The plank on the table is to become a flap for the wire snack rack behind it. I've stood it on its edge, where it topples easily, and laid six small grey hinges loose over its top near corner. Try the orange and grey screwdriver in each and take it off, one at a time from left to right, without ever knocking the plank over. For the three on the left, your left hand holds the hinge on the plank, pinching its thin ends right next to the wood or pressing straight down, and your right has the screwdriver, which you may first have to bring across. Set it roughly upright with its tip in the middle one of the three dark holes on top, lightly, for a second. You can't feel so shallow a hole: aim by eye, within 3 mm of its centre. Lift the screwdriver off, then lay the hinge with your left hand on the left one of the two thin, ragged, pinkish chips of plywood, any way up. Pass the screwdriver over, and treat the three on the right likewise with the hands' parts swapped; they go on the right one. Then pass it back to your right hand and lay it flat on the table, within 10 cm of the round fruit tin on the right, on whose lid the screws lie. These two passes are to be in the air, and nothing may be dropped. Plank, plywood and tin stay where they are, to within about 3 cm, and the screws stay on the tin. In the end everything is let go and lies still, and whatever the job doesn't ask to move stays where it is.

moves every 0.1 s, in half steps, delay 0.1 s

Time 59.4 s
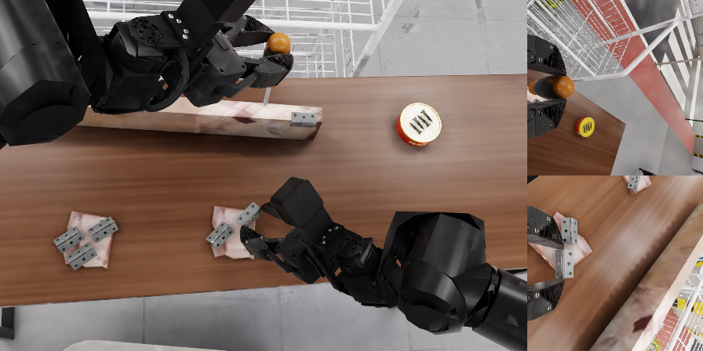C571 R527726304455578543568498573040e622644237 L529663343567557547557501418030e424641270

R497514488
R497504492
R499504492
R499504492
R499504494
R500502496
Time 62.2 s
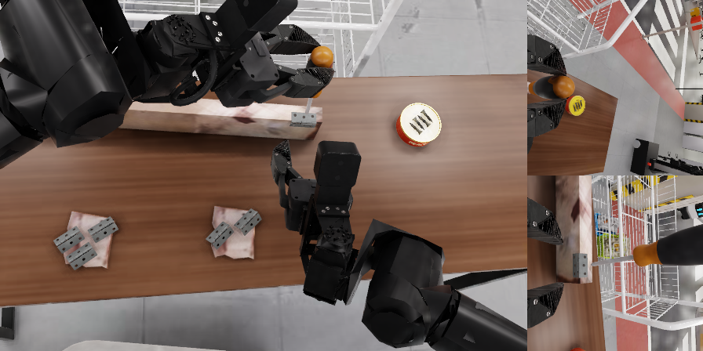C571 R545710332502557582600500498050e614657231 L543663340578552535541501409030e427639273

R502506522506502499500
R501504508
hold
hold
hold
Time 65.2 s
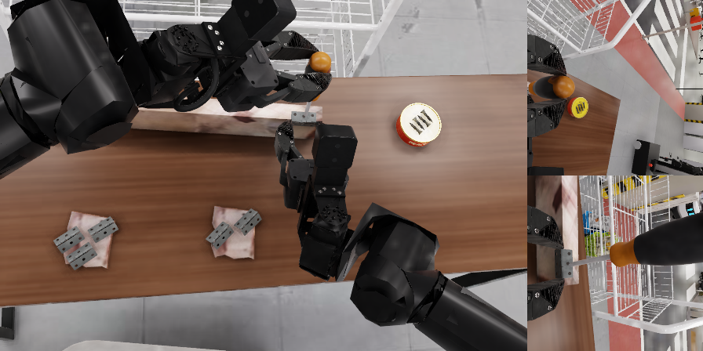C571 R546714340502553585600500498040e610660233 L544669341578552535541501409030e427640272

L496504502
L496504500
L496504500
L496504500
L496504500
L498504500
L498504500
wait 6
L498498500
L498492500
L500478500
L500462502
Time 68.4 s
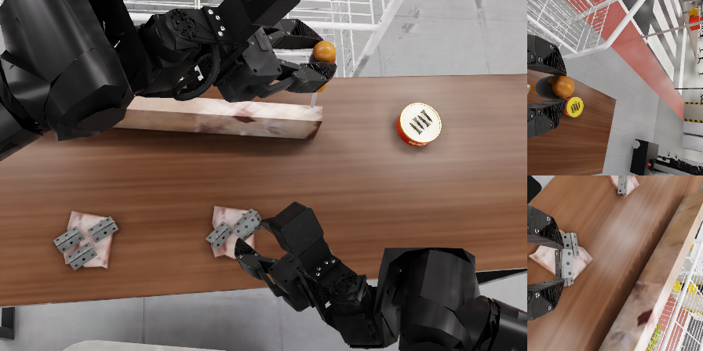C571 R525722296459577549575499566040e623644232 L543662341578552535540502409030e426636274

R480528482496484498490
R495536488496494498490
R498532496
R500520498
R498508496
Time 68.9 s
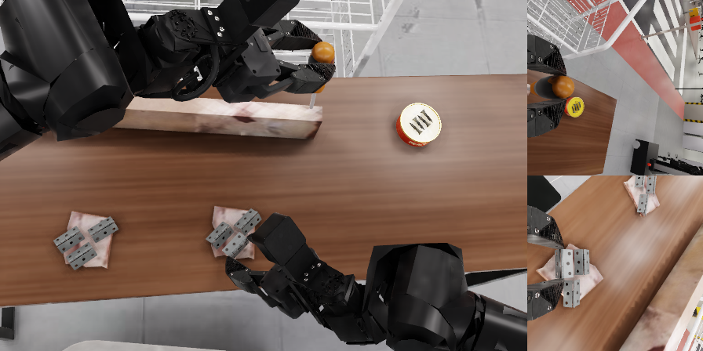C571 R522728292455579542568499573040e621646234 L543663341578552535540501409030e426636274

hold
hold
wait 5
R500500500500500500514 L482500504498494504490
R500500500500500500512 L464500505495486509490
R500500500500500500510 L451496509495482511490
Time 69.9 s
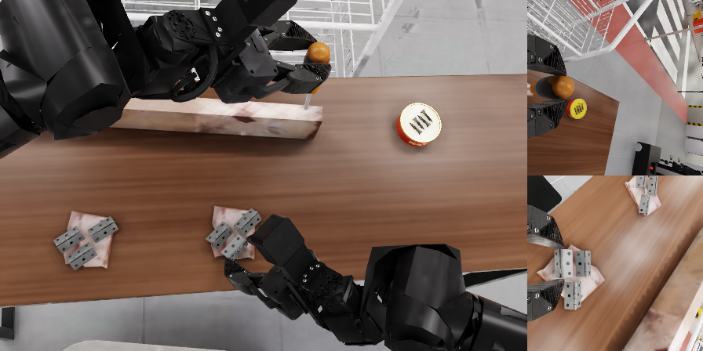C571 R521729292455579542568500573044e621646234 L541664342575554537544501410030e426636274

L447492509495480512490
R504484496 L453494508495482511490
R507468493 L467492507497486508490
R516442519506500503500 L484494501498494504490
R518426541511502509500 L498496498
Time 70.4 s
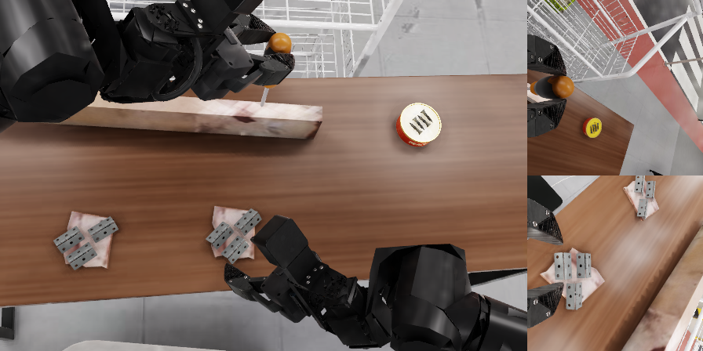C571 R522725291455579541568501573050e623644234 L529663344563563545557502418030e425635274

R522414568515502515500
R524410582518502516500
R529408594519504514500
R528410590520502516500
R528408592520502516506
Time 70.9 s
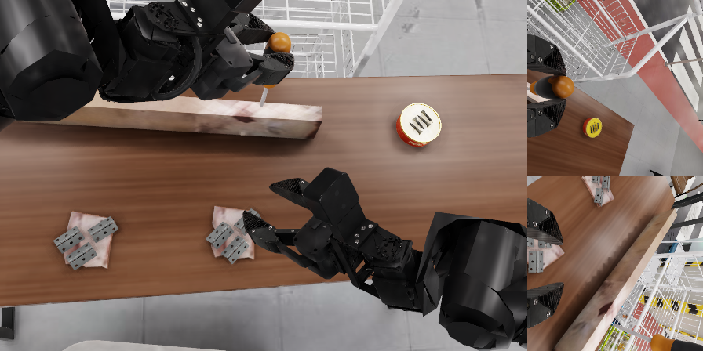C571 R526703308445566551569501573050e629631233 L529663344564563545557502418030e425634274

R530412592519504514506
R526412588517504514506
R528418582515504515500
R524430570515502513500 Le494490503
R521442558513502509500 Le494490503
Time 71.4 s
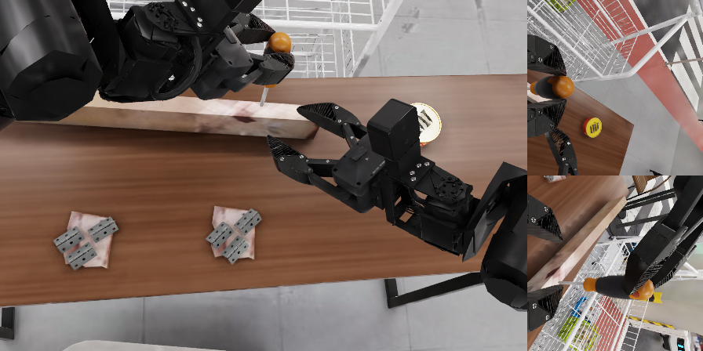C571 R532682329437549561570501572056e631624233 L529663344564562545557502418030e425634274

R516460541509502505500
R509468531507502505500
R503484516
R501492508
R500494502
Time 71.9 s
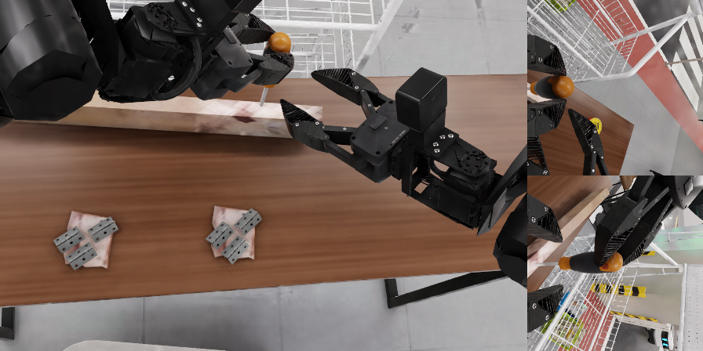C571 R534675337436543564571500571056e631623233 L529663344564563545557502418030e424633274

R500496502
R500496502
R500496502
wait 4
R489500511
R476502520
R468502527500500498496
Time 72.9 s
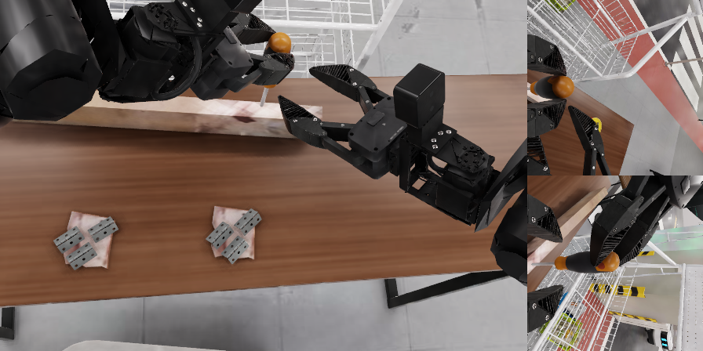C571 R533674338436543564571500571056e630625235 L529663344564563545557502418030e424633274

R467500531
R470498529500500500493
R476502524500500500494
R489504513500500498463
R496504502500500500465
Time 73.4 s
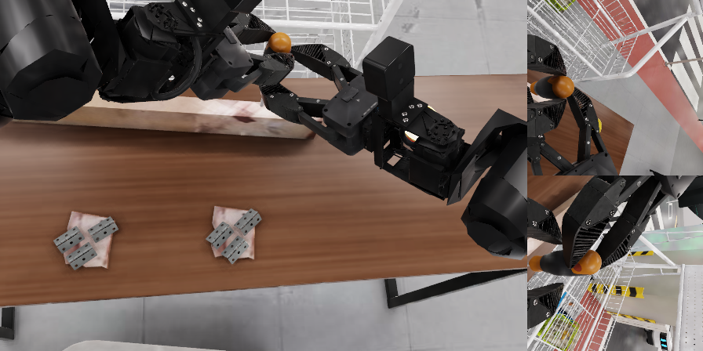C571 R526674345436543564570499571047e625633241 L529663344564563545557502418030e424633274

R500506498500500500473
R500506498500500500485
R502506498498500498485
R502506498498500498485
R500504500
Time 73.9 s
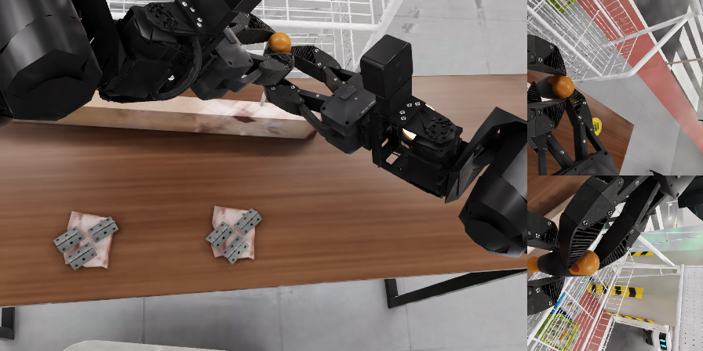C571 R526674345436543564570499571031e625634242 L529663344564563545557502418030e424633274

R500504500
R502504498
R502504498
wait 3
L502500500500500500520
L502500500500500500520
L500500502500500500517
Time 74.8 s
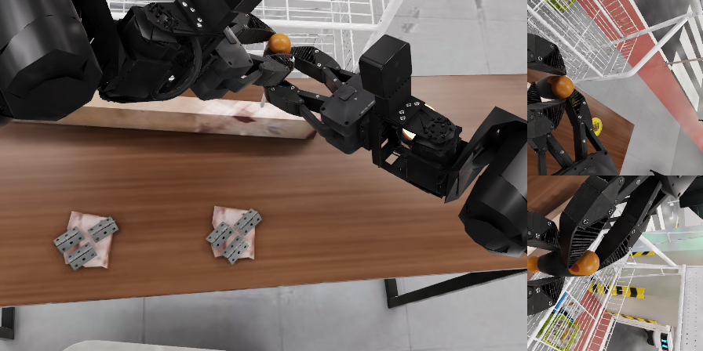C571 R526675345436544563570499571031e625634242 L529663344564563545557502418037e424633274

R498490504 L500500502500500500507
R498492504
R498492504
R498494502
R498496502
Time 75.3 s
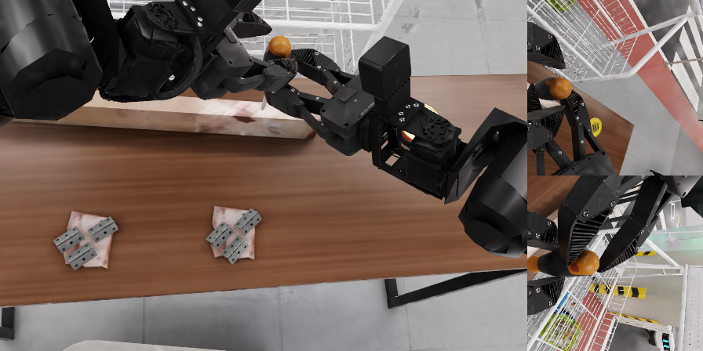C571 R526675345436544563570499571031e625634242 L529663344564563545557502418048e424633274

hold
hold
L489488491
L476478484
L455460474
L442448463
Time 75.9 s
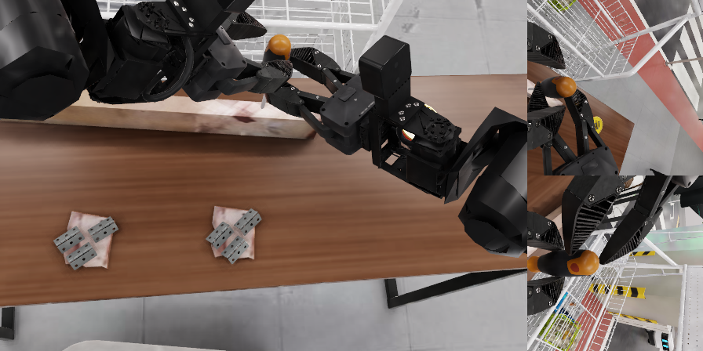C571 R526675345436544564570499571031e625633242 L526660341564563545556501417048e421633273

R515504493501494492490 L430460460
R531508485500488482490 L422480457
R560518472499478466490 L415502453
R573520463498470456490 L417508453e416496441
R585522462500470452490 L428508456e424490441
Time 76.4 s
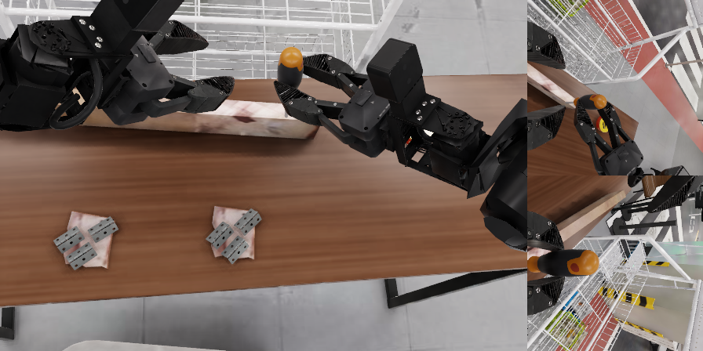C571 R533677341437554555559488580031e628627240 L507654331564562545557502418048e405632265

R583520462500468452490 L436508462
R583526460498468452490 L455508470
R583526464498470452490 L466504479
R581534466498468452490 L485502487
R580538471498468452490 L495502494
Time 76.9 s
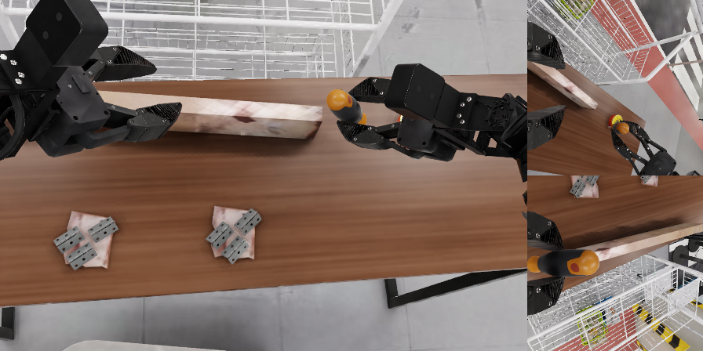C571 R554683332453579538524470592031e631617237 L495656324564563545557502418048e393630254

R580546475498468454490
R580550477498468454490
R585560482496470454490
R581566489496470454490
R580576495496470454490
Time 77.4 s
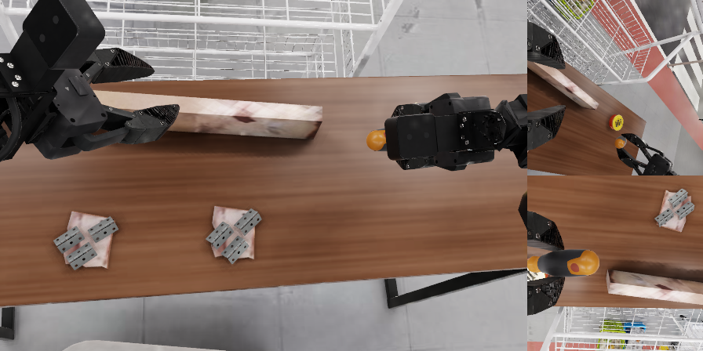C571 R575695327481594527481469593031e631617237 L494656324564563545557502418048e392630253

R578580497496468454490
R580584499496468452490
R580584499496470454490
R574578497496472458490
R572574495496474460490
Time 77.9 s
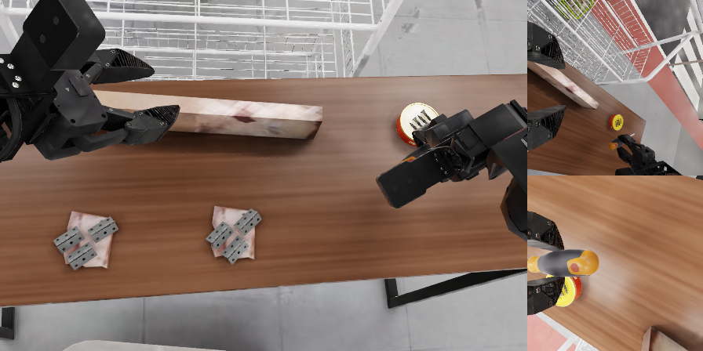C571 R595713328515595526445486582031e629624241 L495656323564563545557502418048e392630253

R550564495495480470490
R532556493496488482490
R516546497499494492490
R509546493
R503542494
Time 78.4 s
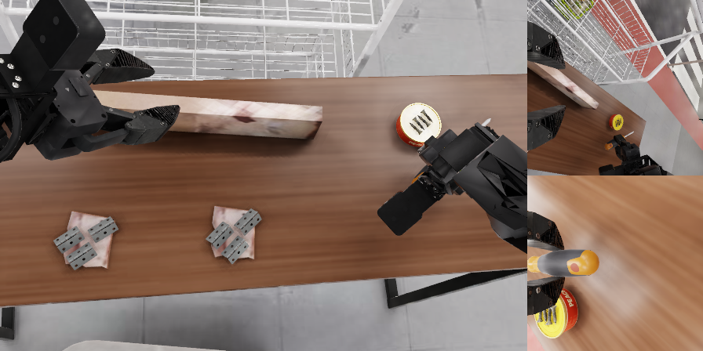C571 R604727329529591528433499574031e626629243 L495656323564563545557502418048e392630253

R503536494 Le496490498
R501522494 Le496492498
R502510496
R502504498
R502504498
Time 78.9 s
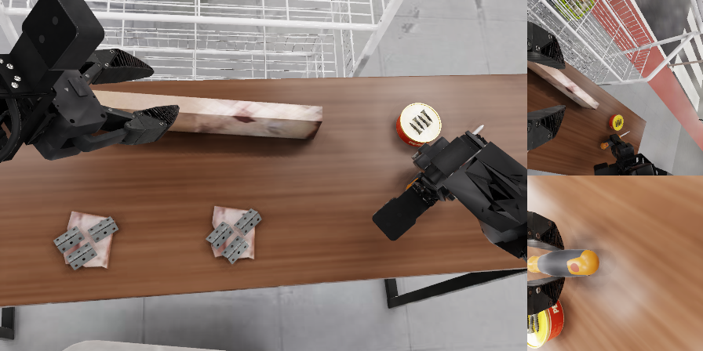C571 R604732328529592527433499574031e625631244 L494656323564563545557502418048e392629253

R502502498
R502502498
R502502498
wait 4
R500500500500500498518
R500500500500500498518
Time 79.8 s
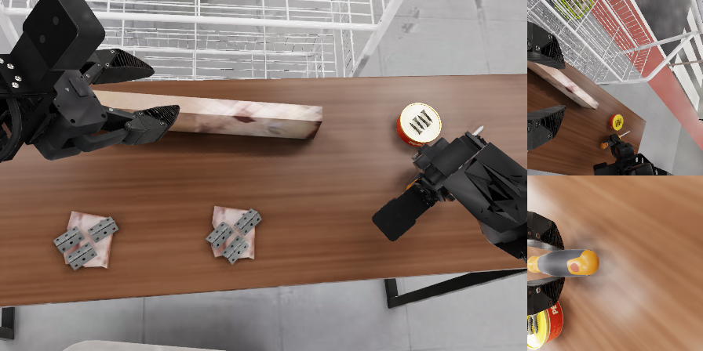C571 R605732328530591527433499574032e625632244 L495656323564563545557502418048e392629253

R498500500500500500516
R500500498500500500507
hold
hold
hold
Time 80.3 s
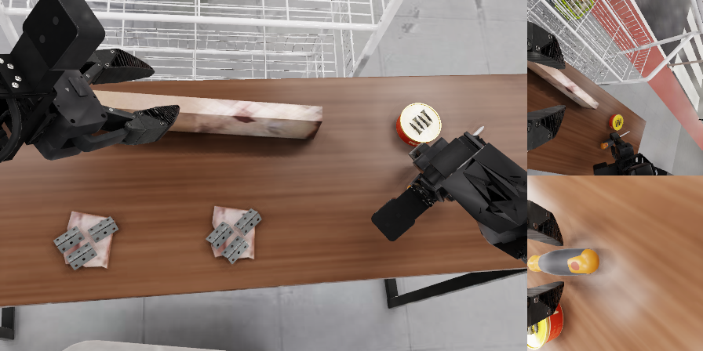C571 R605732328530591527433500574047e625631244 L495656323564563545557502418048e392629253

hold
R498486498
R495472494
R492456497500500500508
R490448499500500500508
R490438501502500502508
R490432499
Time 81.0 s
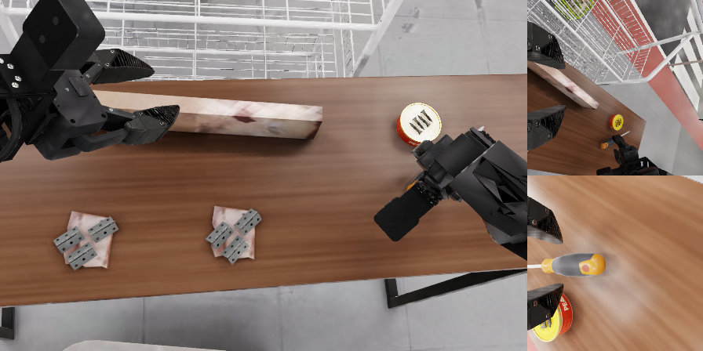C571 R603724326531592526433501575053e627628242 L495656323564563545557502418048e392629253

R492430501
R492434501
R494450503
R496462504
R496480502
